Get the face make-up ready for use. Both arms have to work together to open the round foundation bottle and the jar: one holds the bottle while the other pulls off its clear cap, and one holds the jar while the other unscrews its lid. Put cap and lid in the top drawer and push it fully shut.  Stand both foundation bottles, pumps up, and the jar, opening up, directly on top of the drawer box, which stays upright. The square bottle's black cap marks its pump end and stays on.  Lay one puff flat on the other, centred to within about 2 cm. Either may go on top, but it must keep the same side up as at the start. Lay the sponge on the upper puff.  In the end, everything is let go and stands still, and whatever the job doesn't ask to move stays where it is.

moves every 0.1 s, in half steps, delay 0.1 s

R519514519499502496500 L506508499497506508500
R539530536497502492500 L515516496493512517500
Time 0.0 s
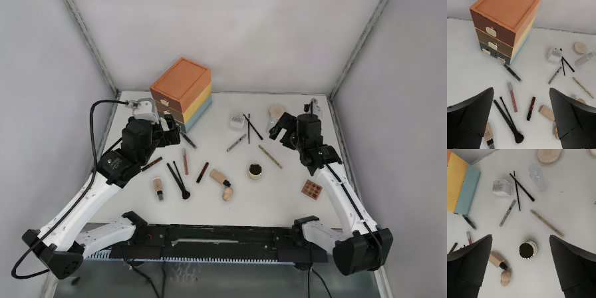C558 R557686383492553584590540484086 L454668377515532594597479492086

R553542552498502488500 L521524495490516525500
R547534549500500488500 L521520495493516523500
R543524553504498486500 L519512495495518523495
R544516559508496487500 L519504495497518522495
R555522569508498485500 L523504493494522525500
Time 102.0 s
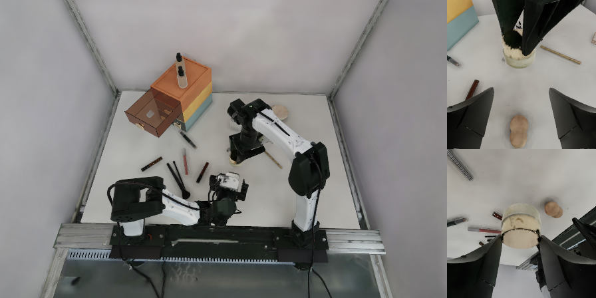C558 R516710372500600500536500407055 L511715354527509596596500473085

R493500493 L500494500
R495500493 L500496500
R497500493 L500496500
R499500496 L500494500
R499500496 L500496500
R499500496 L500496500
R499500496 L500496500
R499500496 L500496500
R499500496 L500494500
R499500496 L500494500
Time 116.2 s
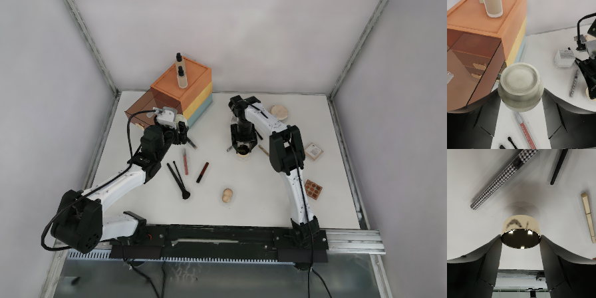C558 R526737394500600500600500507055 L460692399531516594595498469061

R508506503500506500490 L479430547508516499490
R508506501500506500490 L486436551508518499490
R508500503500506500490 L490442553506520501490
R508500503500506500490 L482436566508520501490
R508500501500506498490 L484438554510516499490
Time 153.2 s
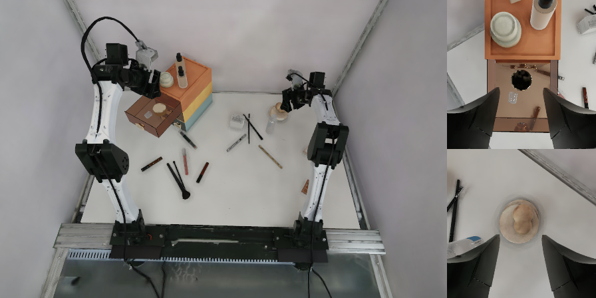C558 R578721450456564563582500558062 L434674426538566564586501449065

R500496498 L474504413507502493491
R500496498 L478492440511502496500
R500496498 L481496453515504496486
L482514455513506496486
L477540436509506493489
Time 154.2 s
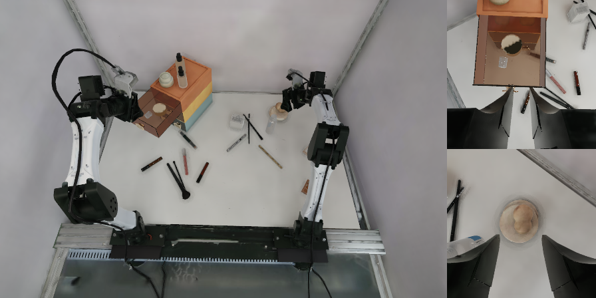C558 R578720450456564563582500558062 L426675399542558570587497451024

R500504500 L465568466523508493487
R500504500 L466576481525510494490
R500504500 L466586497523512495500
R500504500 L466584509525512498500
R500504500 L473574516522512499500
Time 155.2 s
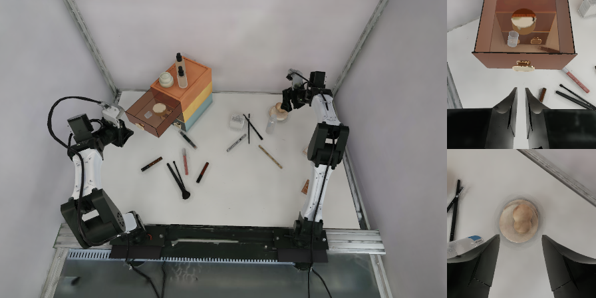C558 R578720450456564563582500558062 L415695393546540580586502450010

R498504500 L532528559
R498504500 L527526565
L526520573496494499500
L530512585
R500504498 L535508594
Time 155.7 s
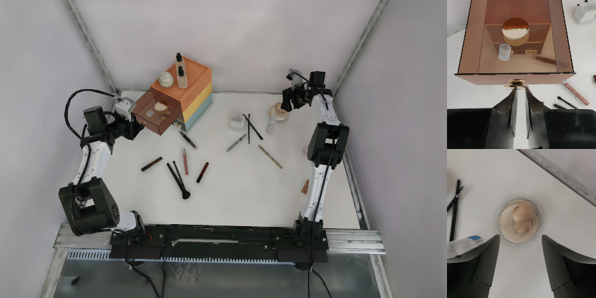C558 R578720450456564563582500558062 L423698403549540578585500447010

L525510576500494502500
L527510579502494502500
L528510581502492502500
L524510572502494502500
L527510575502494502500
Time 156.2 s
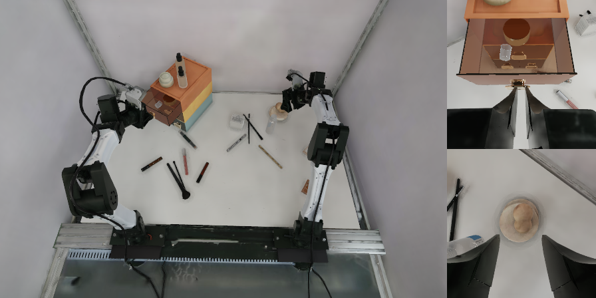C558 R578721450456564563582500558062 L429697414549540577585499447010

L524510570502494502500
L526510571502494502500
L520514556501496504500
L515516547501494504500
L512516542
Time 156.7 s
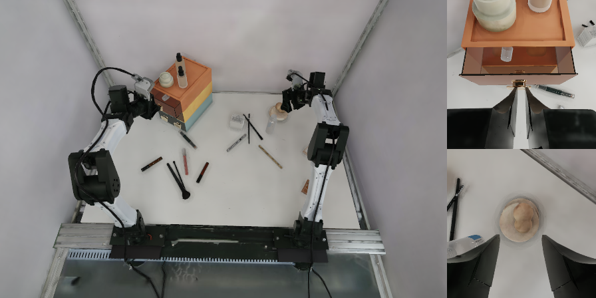C558 R578721449456564563582500558062 L435697425549540578585500447010

L514516544
L511516538
L509518534
L507518531
L511518534
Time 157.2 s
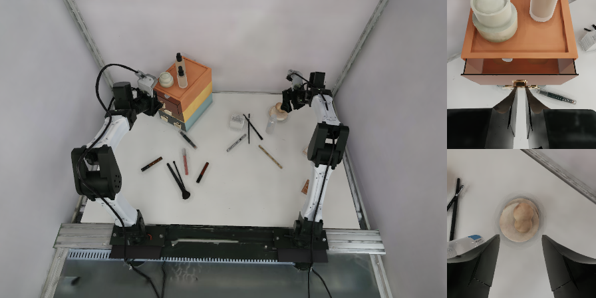C558 R578721449456564563582500558062 L437696429548540578585500448010

L509518532
L509518532
L509520532
L510520528
L509522524
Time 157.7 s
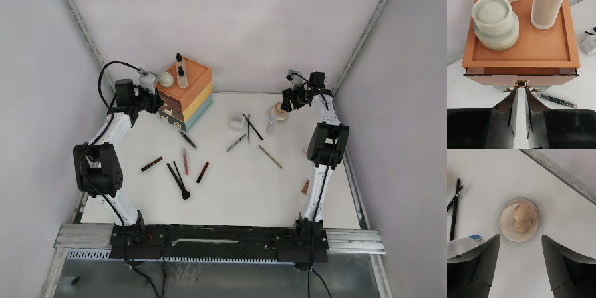C558 R578721449456564563582500558062 L438696432548539579585500448010

L505522519
L503520519
L503522519
L503520519
L504522517
L504522517
L504522517
L504522517
L504522517
L504520515
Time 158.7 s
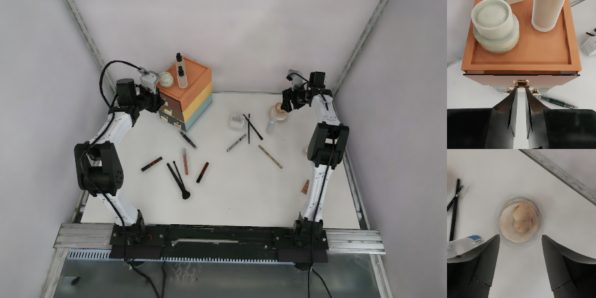C558 R578721450456564563582500558062 L439696433547540579586501448010

L501514510
L499502506
L498494502
L500494502
L500494502
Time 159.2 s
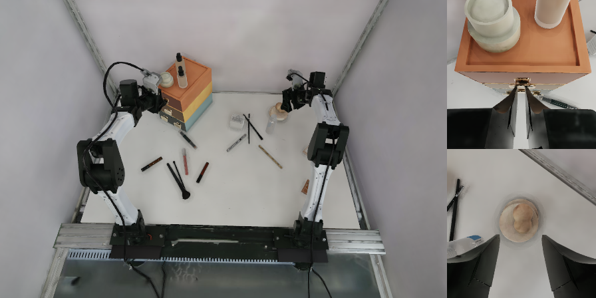C558 R578721450456564563582500558062 L439699434546541579586501449010

L500494502
L500494502
L500494502
L500492502
L500494502
L500492502
L500494502
L500494502
L500494502
L487490480
L474488460
L461478438502502498516
L453468418502502500516
L457462421502504500512
L467468422500506500525
L481488426494508499524
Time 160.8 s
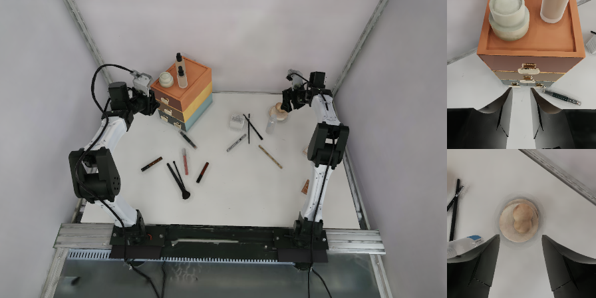C558 R578721450456564563582500558062 L432693428544537582588503452029

L484508429488508500518
L485516435486508500500
L489516440488508500500
L492516444488508498500
L494516447490506499500
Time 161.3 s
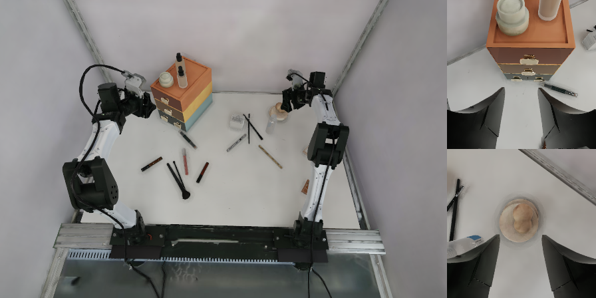C558 R578721450456564563582500558062 L429688421544537582587503451050

L495514449490506499500
L495514449490506499500
L493512450490506499500
L497516455490506499500
L500518462490506499500
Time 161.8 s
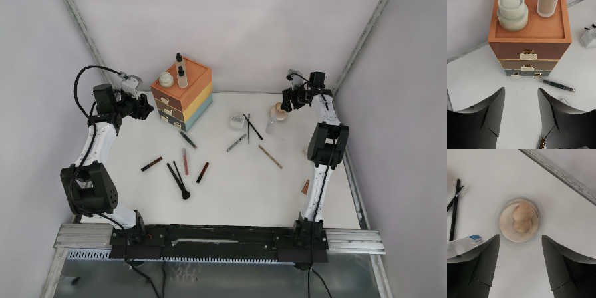C558 R578721450456564563582500558062 L427687418545537581587503451050

L503520464490506499500
L503522466492506499500
L503520468492506499500
L503520468492506499500
L503518468492506499500
L503518468492506499500
L503518468492506499500
L502518470492506499500
L502518470492504499500
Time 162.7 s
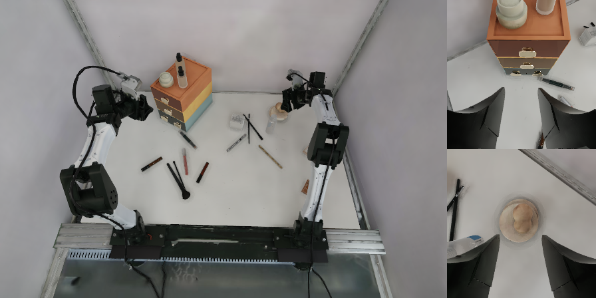C558 R578721450456564563582500558062 L427687417545538581587503450050

L502516472494504499500
L504516476494504499500
L503514478494504499500
L501514480494504499500
L501514480494504499500
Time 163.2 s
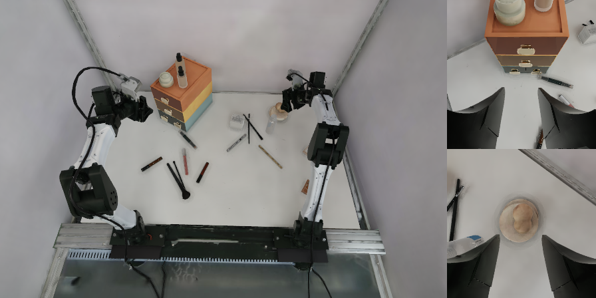C558 R578721450456564563582500558062 L427688416546539580586502450050

L501512480
L501512480
L503512482
L503512482
L501512482
L501510482
L503510482
L501510482
L503510482
L501510482
L503510482
L501510482
L501510482
L501510482
L503510482
L503510482
L502510484
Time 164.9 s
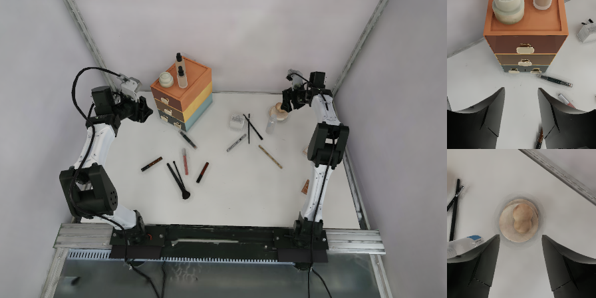C558 R578721450456564563582500558062 L427688415546539580586502449050

L502510484
L502510486
L500510486
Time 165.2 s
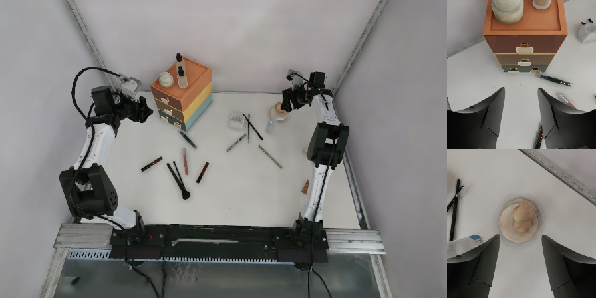C558 R578721450456564563582500558062 L427688415546539579586502449050

done
